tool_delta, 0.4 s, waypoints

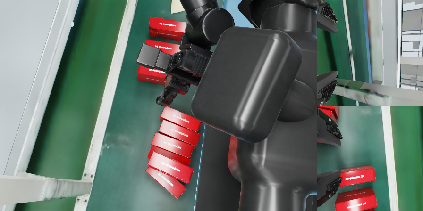R 15 887 304, -29 95 12, 30 -3 95, 56. L -218 715 -125, -87 27 42, 43 -2 90, 82. Camera 994, 0 96 27, 100 0 0

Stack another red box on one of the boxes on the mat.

R502342436501475515502
